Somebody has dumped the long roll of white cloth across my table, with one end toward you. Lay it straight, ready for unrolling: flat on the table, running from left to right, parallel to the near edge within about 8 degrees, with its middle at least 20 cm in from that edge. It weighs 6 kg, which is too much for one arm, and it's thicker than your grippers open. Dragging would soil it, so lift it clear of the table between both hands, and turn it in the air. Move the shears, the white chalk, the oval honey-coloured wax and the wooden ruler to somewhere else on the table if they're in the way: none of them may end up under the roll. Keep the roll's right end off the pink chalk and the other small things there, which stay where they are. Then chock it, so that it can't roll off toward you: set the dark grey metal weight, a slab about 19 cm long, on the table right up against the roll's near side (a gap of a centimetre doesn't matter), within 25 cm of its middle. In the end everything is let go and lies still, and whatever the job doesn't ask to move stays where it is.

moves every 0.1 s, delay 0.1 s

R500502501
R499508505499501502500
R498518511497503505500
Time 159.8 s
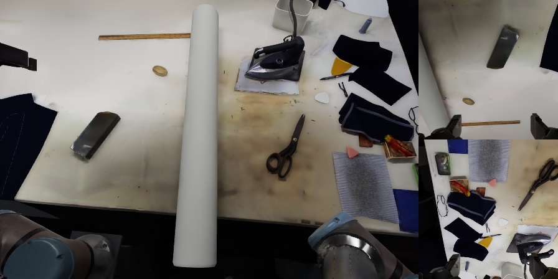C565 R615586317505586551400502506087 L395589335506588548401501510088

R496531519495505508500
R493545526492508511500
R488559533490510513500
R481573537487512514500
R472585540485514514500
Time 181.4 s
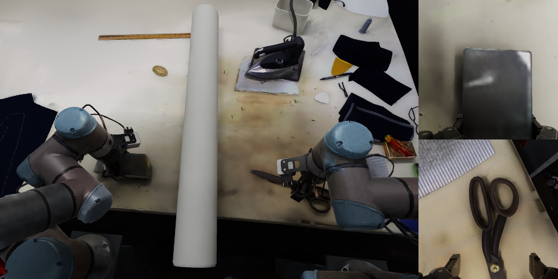C565 R561682295500600500446500416087 L416692314500600500508500600078

L499504498499500501510
L499497498499500501509
L497492497
L498485497
L499480499
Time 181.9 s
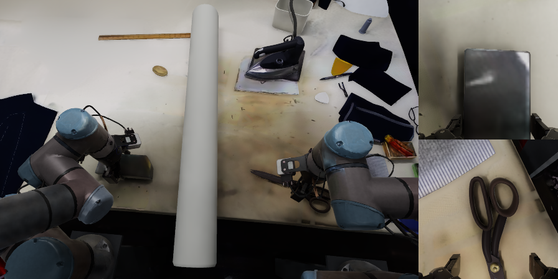C565 R561682295500600500446500416087 L416692314500600500508500600087

L499478499
L499477499
L499477499
L499477499
L498482499
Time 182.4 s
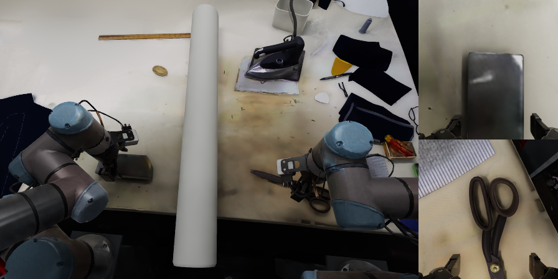C565 R561682295500600500446500416087 L416686314500600500508500600087

L498488499
L498493499
L499497499
L499499499
hold
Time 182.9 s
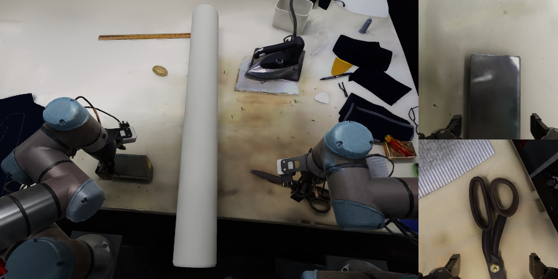C565 R561682295500600500446500416087 L416682314500600500508500600087

hold
hold
L504500503500500498500
L519498511498499493500
L540496525497497486500
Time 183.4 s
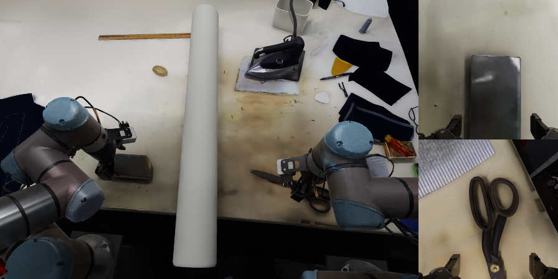C565 R561682295500600500446500416087 L416682314500600500508500600087

L562494543495496477500
L581493562495495470500
L592494580495494463500
L595496595497495459500
L572498577498496467500
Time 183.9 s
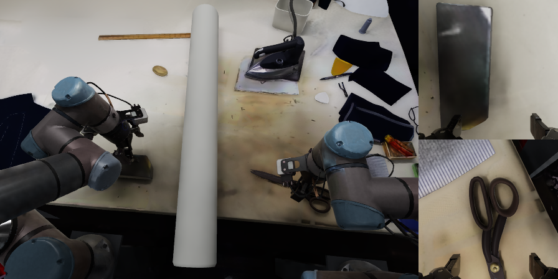C565 R561682295500600500446500416087 L435680327524597496504503600087

L564500582500497466500
L554503581501498467500
L546505581502499467500
L536507574503499469500
L524507558503500476500
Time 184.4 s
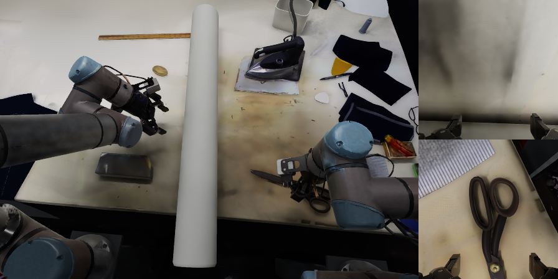C565 R561682295500600500446500416087 L455680352557582496502503600087

L514505539502500484500
L507504523502500490500
L503502512501500495500
L501502505
L501501502
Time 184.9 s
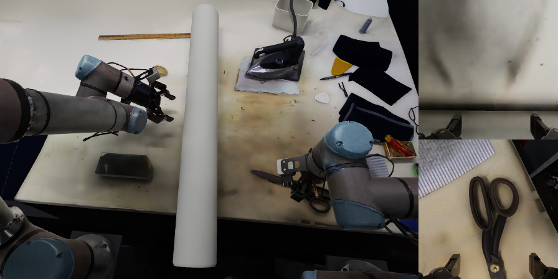C565 R561682295500600500446500416087 L460681364570571498502500600087

hold
hold
R495499506500499502500
R483497522501495507500
R464494546502490514500
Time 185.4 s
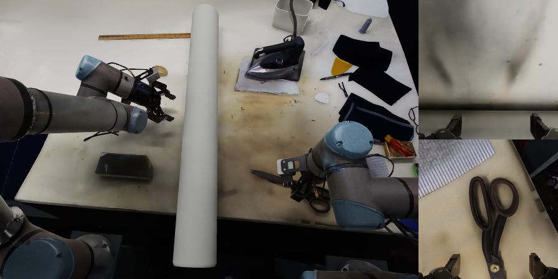C565 R560682296499600500446500416087 L460681364571571498502500600087

R443492574503485522500
R423491599505479530500
R434493584505483525500
R424495597507480529500
R416497605509478533500
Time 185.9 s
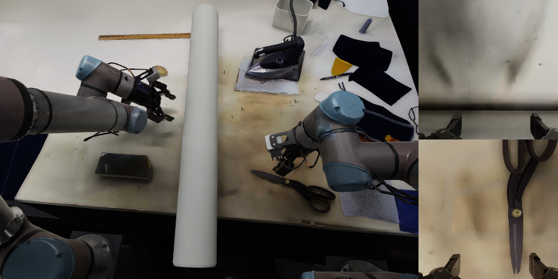C565 R544680316478597502460492409087 L460681364571571498502500600087

R432499585508482527500
R425501593510480530500
R425504593511480531500
R424506592513480532500
R431508583513481530500
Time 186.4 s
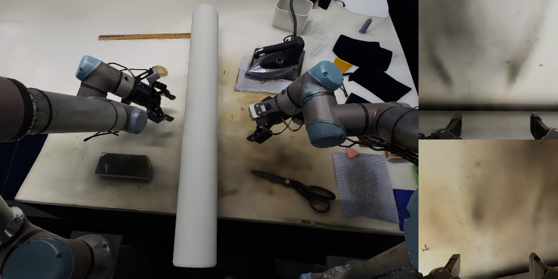C565 R522679344448586502482492402087 L460681364571571498502500600087

R446508564510485524500
R464506542507490516500
R479504524504494509500
R489503512502497505500
R495502506
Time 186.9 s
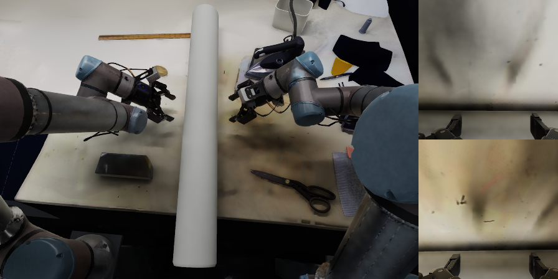C565 R507681362430572501497499400087 L460681364571571498502500600087

R497501503
R498501501
hold
hold
hold
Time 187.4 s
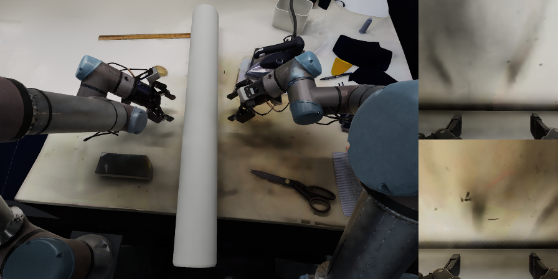C565 R506681363429570501498500400087 L460681364571571498502500600087

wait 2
R499504500 L503504500
R497508500 L507508500
R495512500 L511511500
R494515500 L514515500
R493516500 L515516500
R492517500 L516516500
R492517501 L516516500
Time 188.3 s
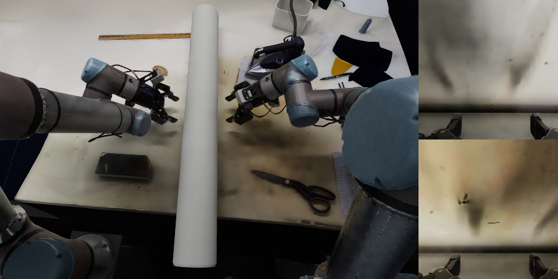C565 R505685363429570501498500400087 L463684364571571498502500600087

R492517501 L516516500
R492517501 L516516500
R492517501 L516516500
R491515501 L517515500
R489514501 L517514500
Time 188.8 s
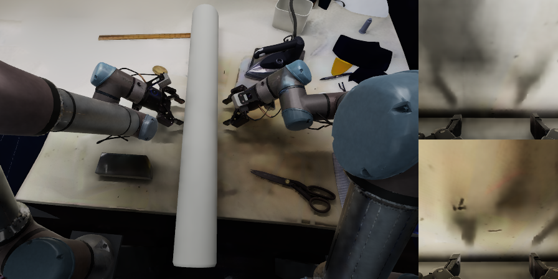C565 R502690363429570501498500400087 L468689364571571498502500600087

R487511501 L517512500
R485510501 L517511500
R484508501 L517509500
R483508501 L519508500
R485506500 L517506500
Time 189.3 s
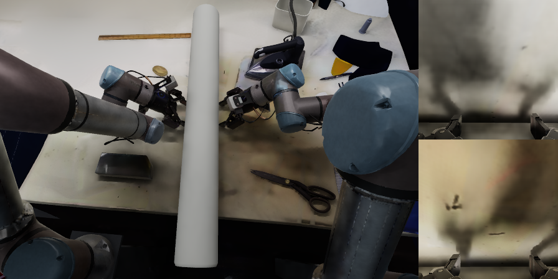C565 R498693364429570501498500400087 L473692364571571498502500600088

R486504500 L514505500
R487502500 L514503500
R487500500 L514500500
R489499500 L513499500
R490498500 L511497500
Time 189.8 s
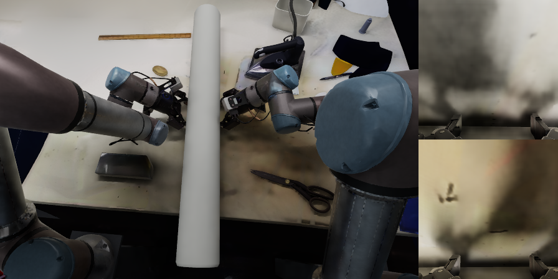C565 R495695364429571501498499400088 L476694364570571498502501600088

R492497499 L510495500
R494496499 L509494500
R495493499 L508492500500500498500
R495491499500500502500 L508490500500500497500
R496488499500500503500 L507487500500501496500
R496485499501500504500 L506484500501501495500
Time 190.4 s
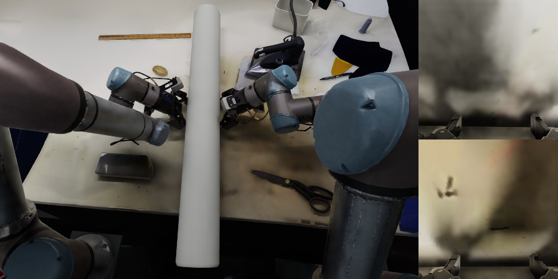C565 R494695364430571501497499400088 L477694364570571498501501600088

R496480499501500504500 L506480500501501495500
R497477500501500504500 L507476501501501496500
R497474501501500503500 L508472502
R497471502 L508468502
R497469502 L507468502
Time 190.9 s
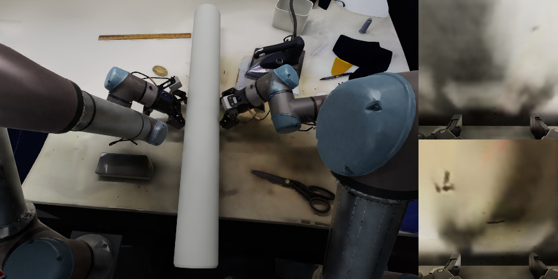C565 R494692363428569501497499400087 L476692364572569498502501600087

R496468502 L507468502
R496467502 L506467502
R495466502 L506466502
R496466502 L506466502
R496466502 L506467502
